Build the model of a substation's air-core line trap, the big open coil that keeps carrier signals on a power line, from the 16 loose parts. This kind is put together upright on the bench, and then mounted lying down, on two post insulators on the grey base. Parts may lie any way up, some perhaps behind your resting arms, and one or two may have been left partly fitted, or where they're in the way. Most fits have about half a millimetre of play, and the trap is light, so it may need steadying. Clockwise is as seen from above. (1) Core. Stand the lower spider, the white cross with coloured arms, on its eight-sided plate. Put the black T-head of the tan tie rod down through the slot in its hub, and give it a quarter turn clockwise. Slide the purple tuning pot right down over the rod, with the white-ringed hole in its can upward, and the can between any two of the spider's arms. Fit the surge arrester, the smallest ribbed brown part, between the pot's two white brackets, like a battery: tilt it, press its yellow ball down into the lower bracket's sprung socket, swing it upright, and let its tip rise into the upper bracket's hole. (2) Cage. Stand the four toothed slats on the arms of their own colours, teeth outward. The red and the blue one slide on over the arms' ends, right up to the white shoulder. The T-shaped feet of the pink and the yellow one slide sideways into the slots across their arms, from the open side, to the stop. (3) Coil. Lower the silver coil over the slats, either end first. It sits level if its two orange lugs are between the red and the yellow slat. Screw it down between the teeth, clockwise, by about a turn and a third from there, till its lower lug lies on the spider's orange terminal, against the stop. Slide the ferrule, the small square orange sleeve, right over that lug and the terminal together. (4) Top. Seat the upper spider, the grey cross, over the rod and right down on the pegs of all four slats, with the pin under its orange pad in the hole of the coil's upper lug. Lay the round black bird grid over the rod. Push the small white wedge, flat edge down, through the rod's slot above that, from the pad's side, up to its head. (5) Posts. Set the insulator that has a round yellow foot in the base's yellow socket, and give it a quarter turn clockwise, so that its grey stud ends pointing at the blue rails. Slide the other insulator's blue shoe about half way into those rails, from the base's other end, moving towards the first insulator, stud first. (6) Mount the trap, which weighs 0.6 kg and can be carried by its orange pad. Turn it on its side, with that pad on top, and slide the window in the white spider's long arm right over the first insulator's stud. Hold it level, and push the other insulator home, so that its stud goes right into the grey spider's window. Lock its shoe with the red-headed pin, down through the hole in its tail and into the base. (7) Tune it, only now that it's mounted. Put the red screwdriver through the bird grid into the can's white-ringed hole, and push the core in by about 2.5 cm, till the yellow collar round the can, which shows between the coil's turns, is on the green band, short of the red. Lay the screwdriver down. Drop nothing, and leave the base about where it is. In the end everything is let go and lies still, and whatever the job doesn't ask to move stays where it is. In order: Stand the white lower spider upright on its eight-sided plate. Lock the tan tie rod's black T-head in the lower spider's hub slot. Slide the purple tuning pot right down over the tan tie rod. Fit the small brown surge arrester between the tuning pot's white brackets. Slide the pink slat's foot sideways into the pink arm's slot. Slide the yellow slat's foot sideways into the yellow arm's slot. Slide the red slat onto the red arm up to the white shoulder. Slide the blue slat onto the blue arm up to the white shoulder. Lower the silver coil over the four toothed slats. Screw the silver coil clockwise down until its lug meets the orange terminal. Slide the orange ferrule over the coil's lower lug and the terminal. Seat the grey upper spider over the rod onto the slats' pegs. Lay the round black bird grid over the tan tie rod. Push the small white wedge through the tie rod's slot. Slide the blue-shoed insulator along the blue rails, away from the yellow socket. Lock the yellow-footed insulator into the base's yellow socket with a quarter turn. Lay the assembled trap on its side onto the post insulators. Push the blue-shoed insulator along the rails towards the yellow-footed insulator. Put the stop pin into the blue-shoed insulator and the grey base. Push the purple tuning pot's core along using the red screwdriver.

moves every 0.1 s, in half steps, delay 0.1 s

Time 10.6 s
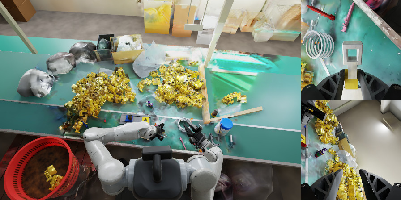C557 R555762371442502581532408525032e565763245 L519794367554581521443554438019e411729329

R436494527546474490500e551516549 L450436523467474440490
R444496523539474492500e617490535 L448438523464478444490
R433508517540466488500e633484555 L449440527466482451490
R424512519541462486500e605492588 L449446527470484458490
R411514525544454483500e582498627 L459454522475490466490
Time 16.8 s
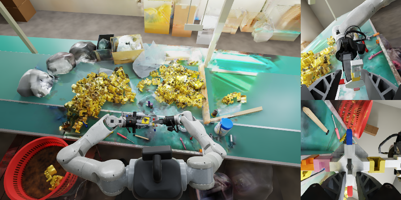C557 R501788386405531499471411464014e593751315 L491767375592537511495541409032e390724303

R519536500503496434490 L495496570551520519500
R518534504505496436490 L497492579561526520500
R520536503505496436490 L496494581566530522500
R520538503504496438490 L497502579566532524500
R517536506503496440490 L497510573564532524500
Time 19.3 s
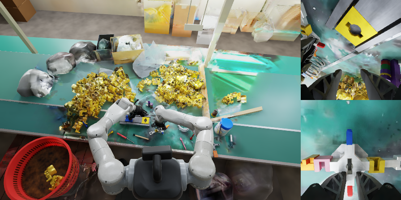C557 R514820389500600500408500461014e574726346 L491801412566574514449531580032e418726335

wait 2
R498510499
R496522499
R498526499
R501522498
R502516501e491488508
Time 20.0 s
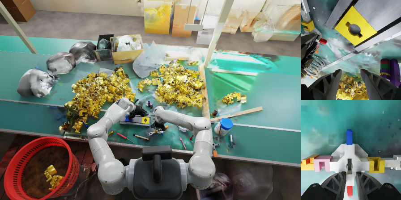C557 R513824388500600500408500460014e572727346 L491801412566574514448531580032e418726336

R504514501e490482509
R507506504
R506502502
R506502500
R506502500
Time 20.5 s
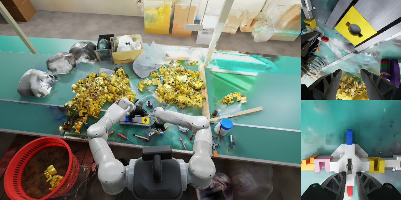C557 R513825388500600500408500461014e571726347 L491801412566574514448531580032e418726336

R504502501
R504502501
R504502501
R504502501
R504502501
R504502501
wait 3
R503502499500500500514
R503502499500500500511
R501500498500500500508
R494496500
R494496500
R494498500
R496498501
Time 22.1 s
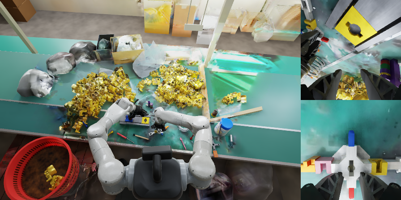C557 R514826388501600500408501461024e571726347 L491801412566574514448531580032e418726336

hold
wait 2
R500488500499500502508
R500476500499500502508
R500464500500502500500
R497460497501506503500
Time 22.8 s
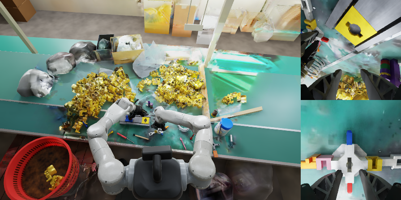C557 R513823388500600500408499461031e573724347 L491801412566574514448531580032e418726336

R490466492503522509500
R487474487503538516500e537486491
R482482477502552524500e549498481
R482484473501560528500
R477492467495564532500
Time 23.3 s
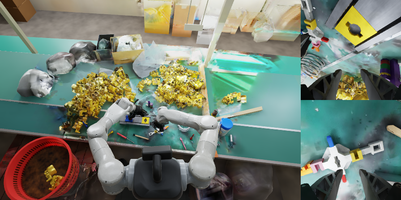C557 R509815386485599505401486494031e581722344 L491801412566574514448531580032e418726336

R475494468492564535500
R477498467488564536500
R477498467486562535500
R477500469481560538500e539548446
R479502470478558539500e534552442
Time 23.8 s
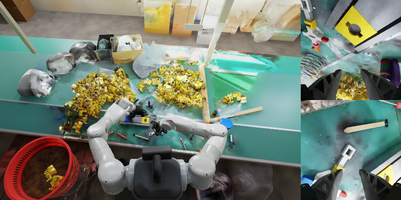C557 R503813379459590514425458551031e594729334 L491801412566574514448531580032e418726336

R480504470474558540500
R479504468471556541500
R478504471469554542500
R479506470465550541500
R478506471463548542500
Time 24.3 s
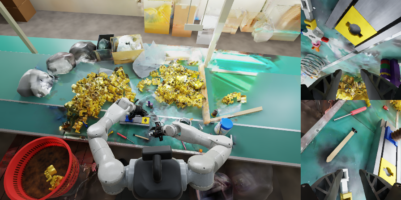C557 R496812373436574520480458588031e600740320 L491801412566574514448531580032e418726336

R476506471463546542500
R477510473464538538500
R477512475465530535500e491542451
R480514485471524528500e486538459
R481514487477520524500
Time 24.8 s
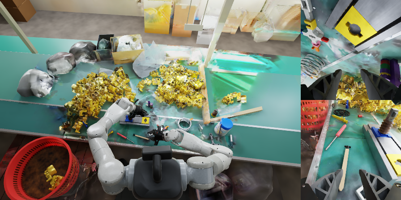C557 R489813367421556525523489597031e600749309 L491801412566574514448531580032e418726336

R480520497487512513500
R475524500492504506500
R478520503
R487518502
R493510502
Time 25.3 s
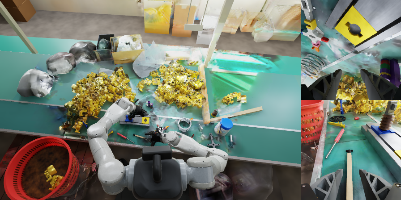C557 R484817367418550526531501595031e595755307 L491801412566574514448531580032e418726336

R498506499
hold
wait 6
R491506501501500498500
R482514504501500496500
R472522507500500494500
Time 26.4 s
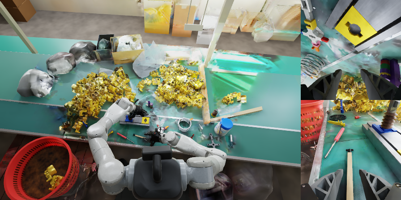C557 R482819367418551526530500595031e593756307 L491801412566574514448531580032e418726336

R469528511
R473524510
R482522509
R487516508
R490510505
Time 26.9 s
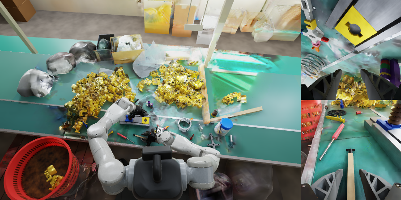C557 R475824369419553526530500595031e586759310 L491801412566574514448531580032e418726336

R497504503
hold
hold
hold
R501500503500500500469
R501500503500500500469
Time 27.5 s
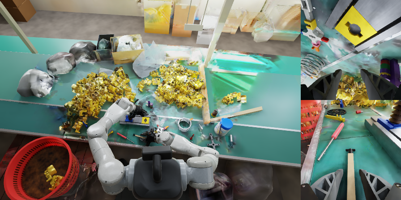C557 R474825369419553526530500595024e585760311 L491801412566574514448531580032e418726336

R500500500500500500483
R500500500500500500491
R500500500500500500491
R500500500500500500491
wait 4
R500488500
R500476500
R501466503504498499491
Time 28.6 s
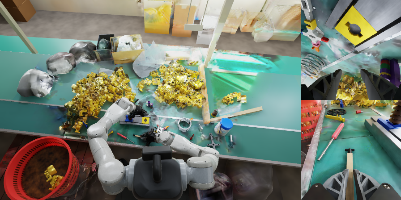C557 R475824369419553525530500595011e586759311 L491801412566574514448531580032e418726336

R504462506507496498491
R510466508518484489491
R515470507531474483491
R520472509541464478491
R525472508548454476491
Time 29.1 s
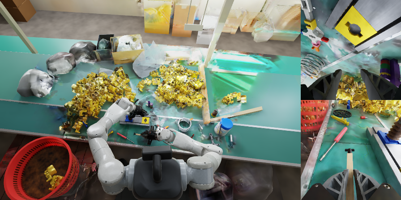C557 R477817370421557523515481597011e590754314 L491801412566574514448531580032e418726336

R527472513553450476491
R528476511551450475491
R526478511550448477491e514468522
R526480511550446477491e511470516
R528482511548446478491
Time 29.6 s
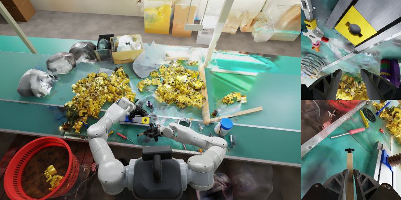C557 R484811372426565515464441573011e595744322 L491801412566574514448531580032e418726336

R525480513547446480491
R525482513546444482491
R526484511546442484491
R527486513543442485491
R527486513543442485491
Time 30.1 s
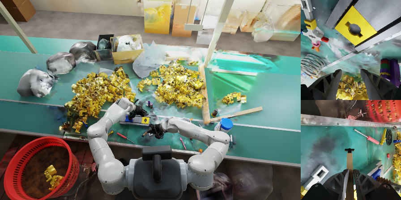C557 R491807374431572507429431513011e597736327 L491801412566574514448531580032e418726336

R527484515542440487491e501484511
R527486513540438488491e499484510
R526484517539440490491
R527484515539438490491
R527486513536436493491
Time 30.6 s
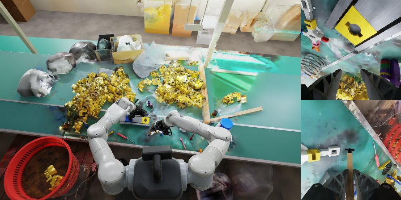C557 R498804377438579498434447446011e597730331 L491801412566574514448531580032e418726336

R527486513536436493491
R529486514535434495491
R529484514535432497491e488442530
R535488516533434496491
R535488516532434498491
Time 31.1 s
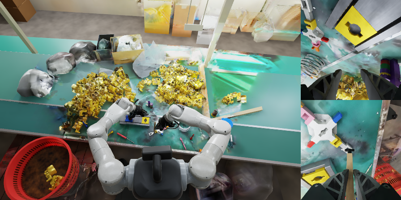C557 R505800379446583488482475405011e595719337 L491801412566574514448531580032e418726336

R533488515528438499491
R533490515523444499491
R529496514518456502491
R525500513515464501491
R518514508508478501491
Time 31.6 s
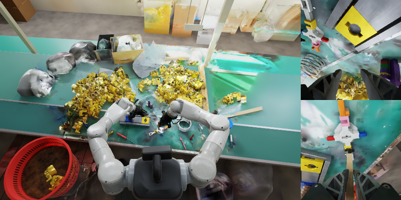C557 R513798382453586481532497405011e592712341 L491801412566574514448531580032e418726336

R511526506504490501491
R508530501
R503524499
R500512500
R501506498
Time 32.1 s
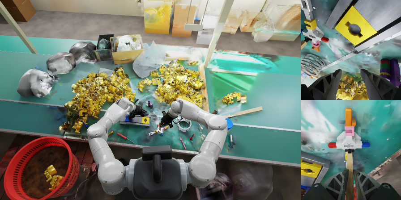C557 R515803383454587480539499408011e590714342 L491801412566574514448531580032e418726336

R498502499
hold
R501506503499502502491
R504510506498504506491
R503510503
R501508503
